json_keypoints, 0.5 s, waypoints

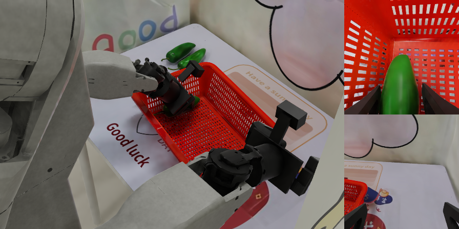R 439 -257 269, 92 -2 -38, -1 -100 2, 89. L 545 153 38, 63 3 -78, -12 -98 -13, 49. Base. Head 0 61. Camera -75 -506 870, 47 54 -70, 76 -65 0
{"right": {"points": [328.4, -254.3, 314.9, 440.0, -202.3, 267.8, 438.6, -311.2, 270.4]}, "left": {"points": [469.7, 149.5, 131.2, 540.9, 119.2, 33.2, 548.9, 186.8, 42.2]}, "base": [0.0, 0.0, 0.000], "head": [0.000, 1.073]}

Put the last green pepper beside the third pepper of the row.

{"right": {"points": [328.4, -254.2, 314.7, 440.0, -202.3, 267.8, 438.7, -311.1, 270.4]}, "left": {"points": [467.5, 145.5, 131.8, 538.8, 122.3, 34.4, 545.1, 174.9, 41.1]}}
